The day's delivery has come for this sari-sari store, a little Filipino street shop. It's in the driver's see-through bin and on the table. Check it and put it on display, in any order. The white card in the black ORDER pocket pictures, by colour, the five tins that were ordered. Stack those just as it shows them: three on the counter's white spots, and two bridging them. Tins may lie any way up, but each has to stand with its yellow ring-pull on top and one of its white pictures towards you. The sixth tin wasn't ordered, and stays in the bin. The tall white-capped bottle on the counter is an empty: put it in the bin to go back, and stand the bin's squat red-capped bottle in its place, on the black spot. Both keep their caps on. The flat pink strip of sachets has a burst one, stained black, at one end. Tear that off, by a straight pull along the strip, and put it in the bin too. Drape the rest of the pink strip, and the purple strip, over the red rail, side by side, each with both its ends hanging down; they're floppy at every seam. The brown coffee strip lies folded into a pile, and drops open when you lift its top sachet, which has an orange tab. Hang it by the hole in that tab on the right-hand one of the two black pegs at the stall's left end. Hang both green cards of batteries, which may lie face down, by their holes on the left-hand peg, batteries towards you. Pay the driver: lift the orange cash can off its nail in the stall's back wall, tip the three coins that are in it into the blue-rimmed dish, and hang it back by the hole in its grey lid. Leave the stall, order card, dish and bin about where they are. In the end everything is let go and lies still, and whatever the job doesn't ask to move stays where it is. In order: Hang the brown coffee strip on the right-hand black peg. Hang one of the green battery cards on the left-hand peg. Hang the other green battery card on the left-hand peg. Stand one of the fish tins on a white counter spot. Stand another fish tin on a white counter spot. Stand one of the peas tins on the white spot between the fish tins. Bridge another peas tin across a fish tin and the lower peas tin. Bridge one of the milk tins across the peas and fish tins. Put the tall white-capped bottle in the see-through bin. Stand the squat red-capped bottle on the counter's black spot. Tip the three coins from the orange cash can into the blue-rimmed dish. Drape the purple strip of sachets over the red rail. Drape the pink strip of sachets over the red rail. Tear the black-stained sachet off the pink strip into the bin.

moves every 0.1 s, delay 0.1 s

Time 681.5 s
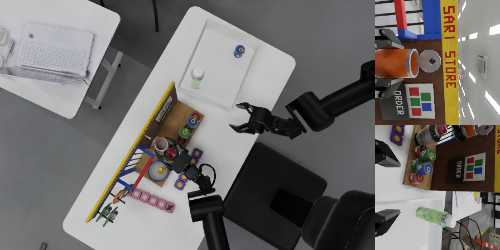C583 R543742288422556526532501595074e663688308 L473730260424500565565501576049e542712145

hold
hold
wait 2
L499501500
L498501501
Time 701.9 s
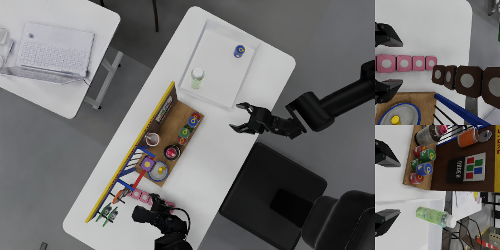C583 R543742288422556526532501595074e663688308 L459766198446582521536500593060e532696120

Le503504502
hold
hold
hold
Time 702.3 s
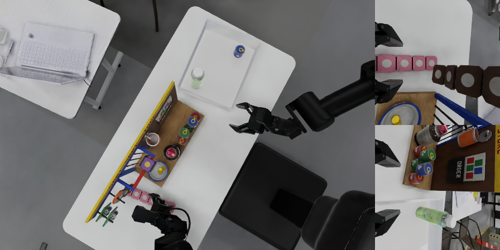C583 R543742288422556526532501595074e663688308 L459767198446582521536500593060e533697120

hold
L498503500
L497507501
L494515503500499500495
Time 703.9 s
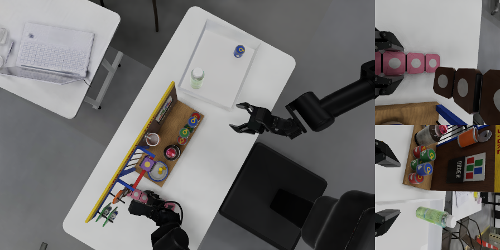C583 R543742288422556526532501595074e663688308 L452781200446582520535500594043e532701131

L500500500500500500482
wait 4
R498502496500498500480 L501496500
R495503491500496501480 L502491499
R489507479500490504475 L503478497
R485511469500485505485 L503468495
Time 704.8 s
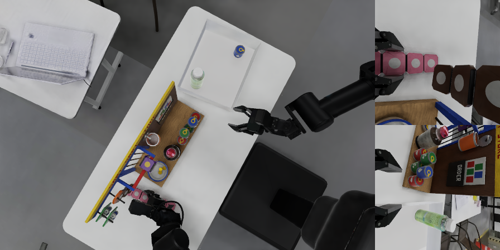C583 R540743283418554520524501597051e662690306 L454777200447582520535500594043e532700128

R481516459500481507492 L503456495
R476517452500477509500 L505449495
R476520449499476508500 L506445496501501501490
R475519450499477509500 L506444498501502502490
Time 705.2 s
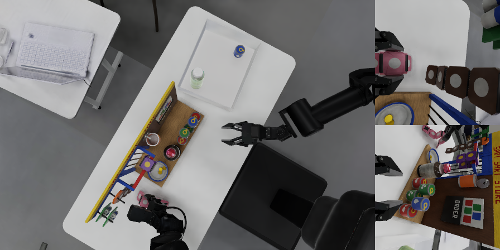C583 R532750264411544491491502600044e658698302 L457758199447582520535499594043e531695121

R478515458499481508500 L516455511502508503490
R482513465500484506500 L526466525504514504490
R487508478500489504500 L534478532504517504490e504503495
R492505486500493503500e492510491 L535483531503517504490e504506499
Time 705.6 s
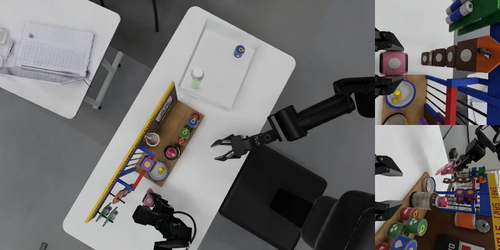C583 R525755249412535468467501594044e651705297 L466743207447578532551499586043e531692116

R495502494500497502500e498507493 L539488534504516503490
R498501499 L539489535505516503490
L540492535504517503490
L539493535503517504490
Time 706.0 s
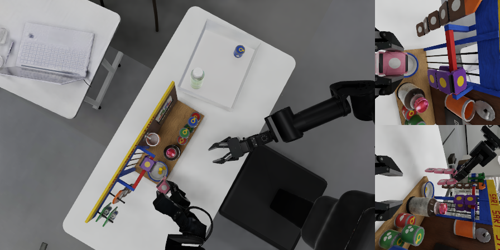C583 R524756247412534466464501593044e649707296 L481739221453574549570497572043e532694117

L540492536504517504490
L540491536504517503490
L539491535504517503490
L538490535504516504490
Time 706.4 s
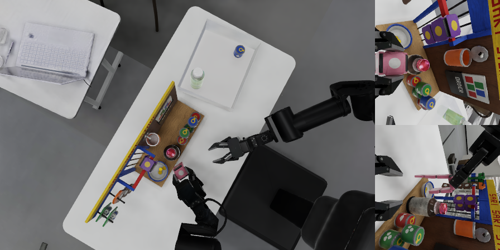C583 R524756247412534466464501593044e649707296 L497736236463568563585498552043e531696122

L532492529503513503490
L528492525503512502490
L518493517502508502490
L512495511501505501490e501505507
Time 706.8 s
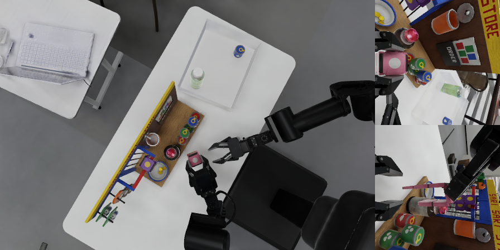C583 R524756247412534466464501593043e649707296 L508733247472565571593499538043e530697126

L505498505e502505504
L502498502
hold
hold
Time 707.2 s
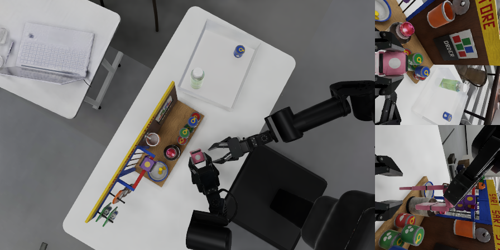C583 R524756247412534466464501593043e649708295 L509732248473564572593500536043e530698128

hold
R493502498
R487504495
R481505493
R480507493
R482506493
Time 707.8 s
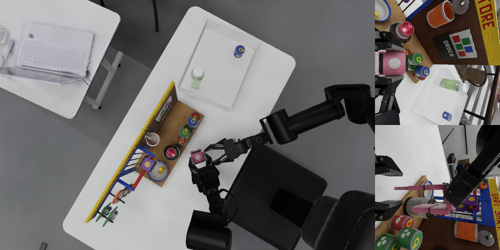C583 R517758245412533466465501593043e644710292 L509732248473564572593500536043e530698128

R485505495
R488504496
R492503497
R494502497
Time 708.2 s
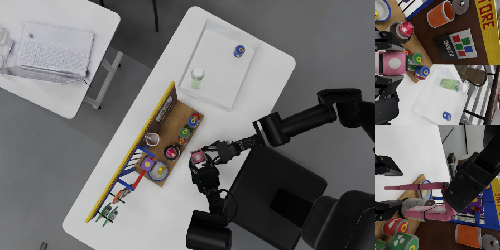C583 R513760243412533466465501594043e640712289 L509732248473564572593500535043e530698128

R494502497
R493502497
R493503497
R493503498
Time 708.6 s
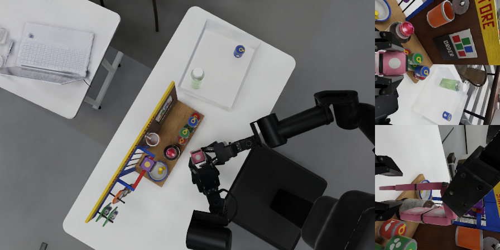C583 R510761242412533466465501594043e637713288 L509732248473564572593500535043e530698128

R496501499501500500460
R499500499501500500460
R500500499501499500470
R500500499500499500489
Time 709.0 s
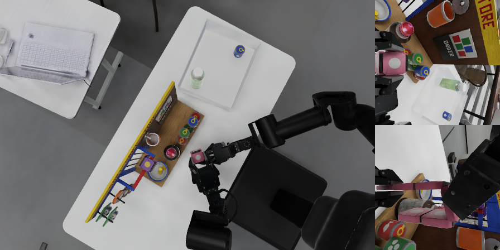C583 R509761242412534466464501593007e636714287 L509732248473564572593500536043e530698128

R499500500500500500494
R500500500500500500494
R500500500500500500494
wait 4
R500502500
R500504500
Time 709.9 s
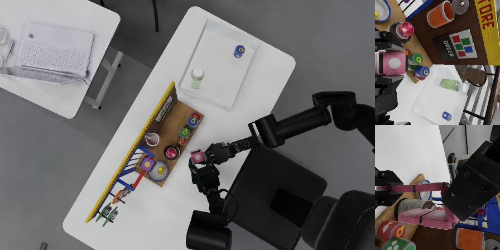C583 R509761242412533466464501593007e636714287 L509732248473564572593500536043e530698128

R500510499
R501514499
R502514500 L501499501
R503515500 L502497502
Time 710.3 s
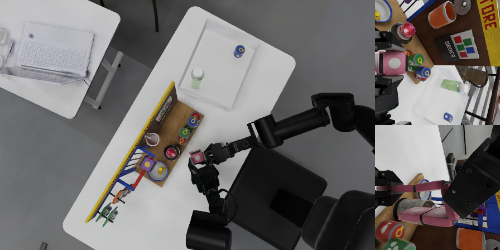C583 R508763242412532466464501593007e635714286 L509733248473565571593500536043e531698128

R503514499 L501497501
R501508498
R501508498
R502506499
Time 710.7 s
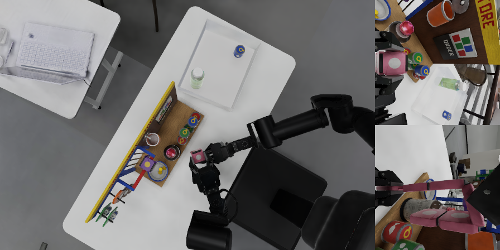C583 R509768242412534466465501594007e635715285 L510732248473564572594499535043e531698128

R502506498
R501506498
R501504498
R501502499
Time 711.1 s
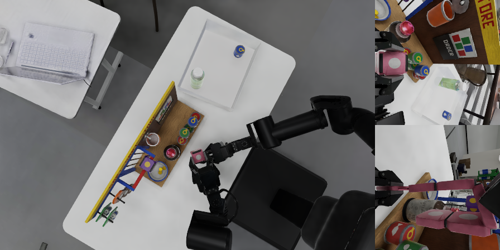C583 R509769242412534466465501593007e634716284 L510732248473564572594499535043e531698128

R501501499
R501501499
R501501498
R501501498
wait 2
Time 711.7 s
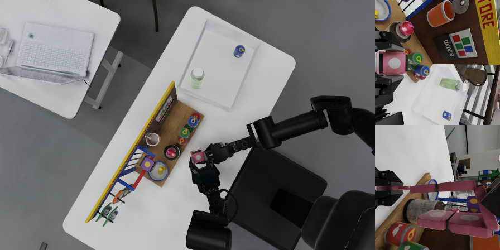C583 R509770242412534466464501593007e635716284 L509732248473564572594499535043e530698128

hold
R502500505499501499494 L498496499500498500490
R503499511498501498494 L496492498499497500490
R507495525496503496494 L492480496499495498490
R510492536494504494494 L488469495499493498490
R513483547493505492494 L478460490498489498490
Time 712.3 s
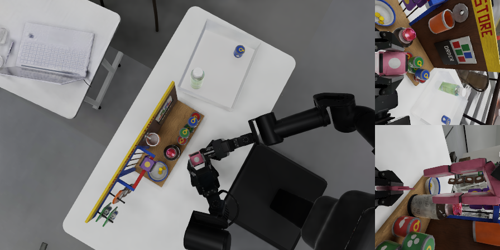C583 R512768250413537467468509594007e638713289 L506726245469567567590499543043e529696129

R514476553491507491494 L475456485497488497490
R514468556491507491494 L470455482498487497490
R515467554491507490494 L468458479498487498490
R513465555492507491494e517474523 L464465476497487498490
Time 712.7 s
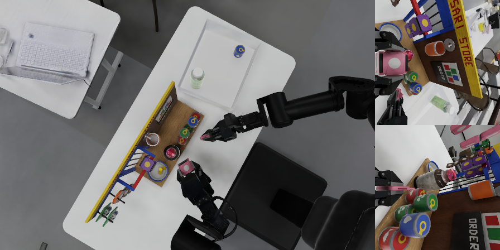C583 R518759271417546469480529594007e646704299 L495710237461572557580497560043e524689131

R512464556492507491494e514474521 L460467476497486497490
R514467556492507490494 L456473478496486497490
R514469558494507489494 L452478481497486497490
R514479561494507489494 L450487487497487497490
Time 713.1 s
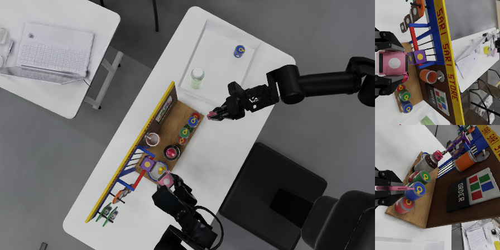C583 R525747292423555470495543590007e649693307 L477699227454577544566497575043e520680132

R514488564494508489494 L448493492496487497490
R513513555496506487494 L457499500496489497490e491478520
R509531546499504486494 L464502505497491498490e493480521
R506547527500500485494 L476502506498494499490
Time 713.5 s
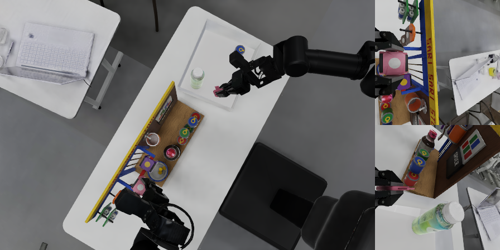C583 R531753314432568472512547587007e644688311 L458699224450581531553499585043e516673138

R502552516501497486494 L487501506500496499490
R499546507501496489494 L495500504
R498539503502495491494 L499501502
R498526502502496494494 L501500502
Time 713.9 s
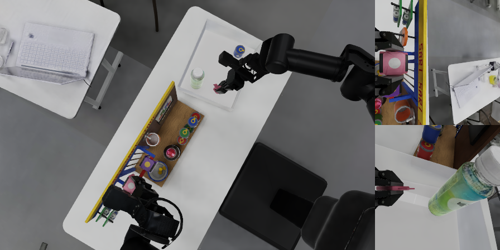C583 R532773319447580471514542589007e632691309 L454699225450581529549499587043e515670141

R498515500501498496494 L502500502e499493498
R498505501 L502500502e499493498
hold
R499498501
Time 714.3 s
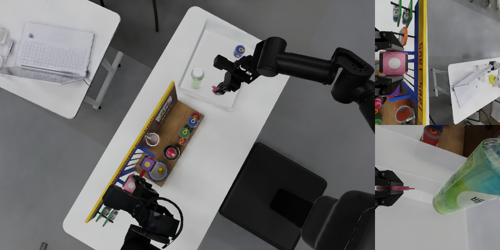C583 R532777319450582471514541590007e626692307 L455699225450581529549499587043e515669141

L501502501
L501502501
hold
hold
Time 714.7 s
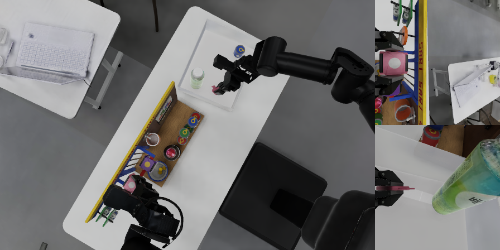C583 R531777319450582471514541590007e626691307 L455699226450582529550499587043e515669141

R500500500500500500530
R500500500500500500530
R500500500500500500523
R500500500500500500506
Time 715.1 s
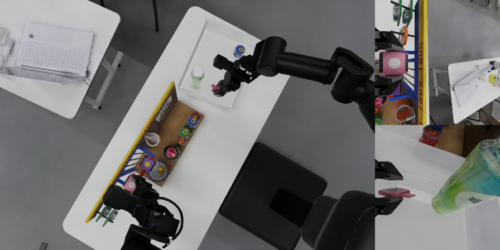C583 R531777319450582471514541590034e626691307 L455699226450582529550499587043e515669141

hold
hold
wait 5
R502496502 L500502500
R504491504 L500505500
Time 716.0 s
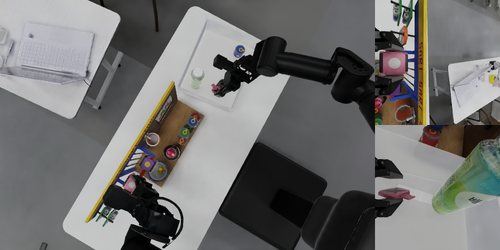C583 R532777319451582470514541590035e627691308 L455699226450581530550499587043e515669140

R507480508 L500515499
R509471512 L501524499
R511466511501500501509 L501530498
R512465506501500501509 L501532499
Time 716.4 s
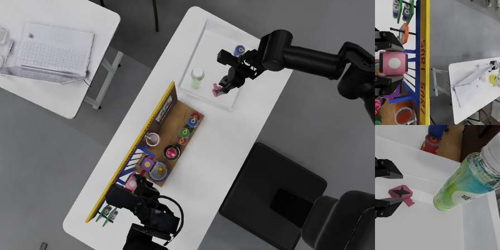C583 R536767322451582470514541590038e632687311 L455706226450581530550499587043e516672140

R510475503500500501506 L501525498
R510481499500500500520 L502520499
R511482496500500500519 L500516499
R509482496500500500512 L501516499
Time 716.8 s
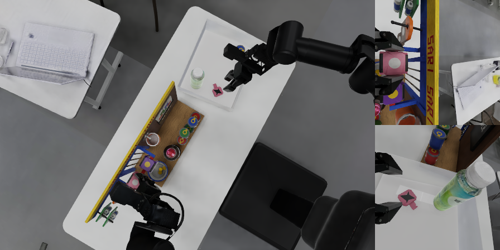C583 R540757322450581470514541590059e638683314 L455714226450581530550499587043e517676139

R508487497 L501513499
R506489497 L501510499
R505491499 L500508499
R504493499501500500508 L500507499
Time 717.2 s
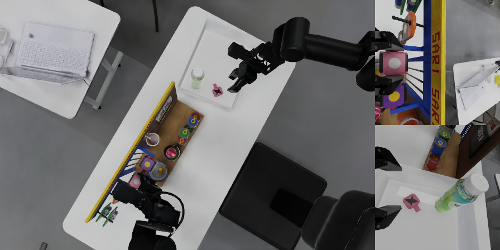C583 R542752321451582470514541590062e642681315 L455718226450581530550499587043e518677138

R504494498500500500508 L500507499
R504494498500499500505 L500507499
R504494499 L500507499
R503494498 L500506499
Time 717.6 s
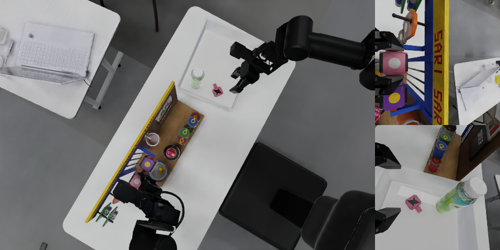C583 R544750320451582470513541590069e643680315 L455720226450581530550499587043e518678138

R502497499 L500504499
L500503499
L500502499
L500502499
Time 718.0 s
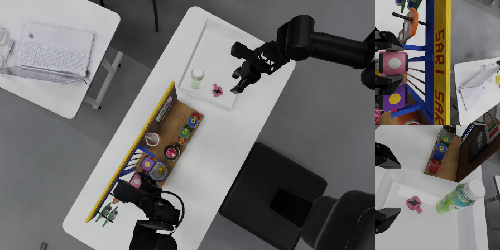C583 R544749320451582470513541590069e644679316 L455721226450581530550499587043e518678138

hold
L500501499500500501514
L500500500500500501512
L500500500500500500509
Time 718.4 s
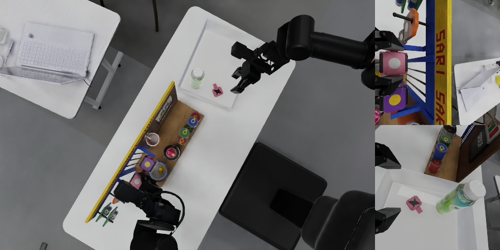C583 R544749320451582470513541590069e644679316 L455721225449581529550499587052e518678138

hold
hold
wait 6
L501498500
L502495499
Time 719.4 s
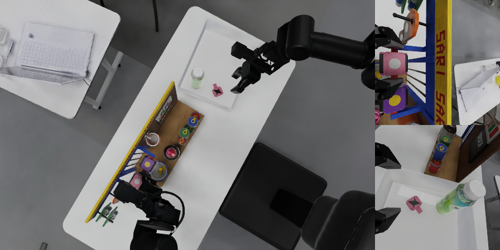C583 R544749320451582470513541590069e644679316 L455721225450581530550499587054e518678137

L505489497
L506484494
L512479489500500500523
L517478484500500500523
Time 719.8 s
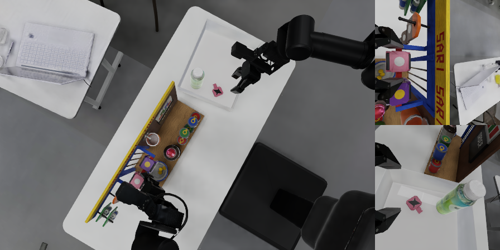C583 R544749320451582470513541590069e644679316 L459714224450581530550499587061e518678134

L527485476500500501519
L535492470500500500508
L533497472
L526498477
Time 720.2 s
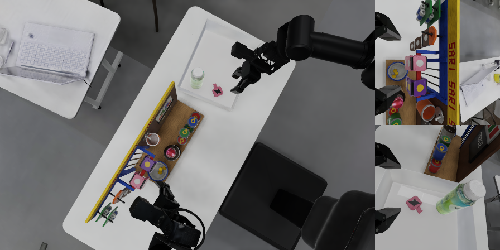C583 R544749320451582470513541590069e644679316 L472709215450581531550498586080e521678123

L518500484
L511501489e503491484
L504501494e500491491
L500500496
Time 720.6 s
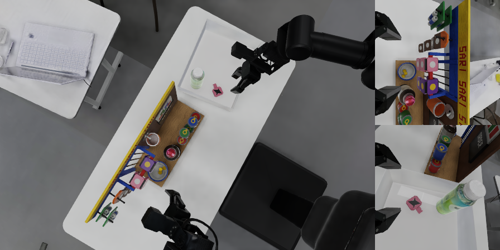C583 R544749320451582470513541590069e644679316 L478708210450581530550499586080e523677116

hold
hold
hold
hold
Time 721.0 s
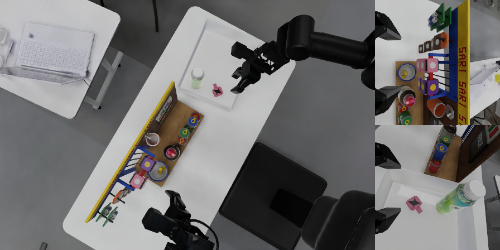C583 R544749320451582470513541590069e644679316 L478708210450581530550499586080e523676116

hold
hold
hold
hold
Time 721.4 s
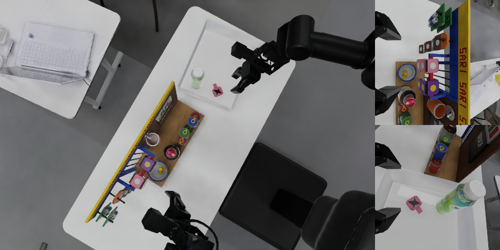C583 R544749320451582470513541590069e644679316 L478708210450581530550499587080e523676116

hold
hold
hold
hold
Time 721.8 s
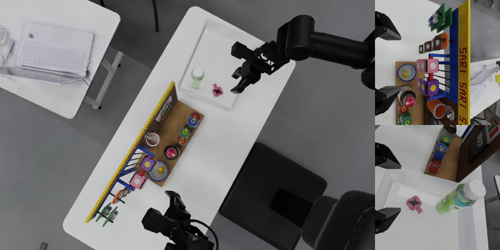C583 R544749320451582470513541590069e644679316 L478708210450581530550499587080e523676116

done
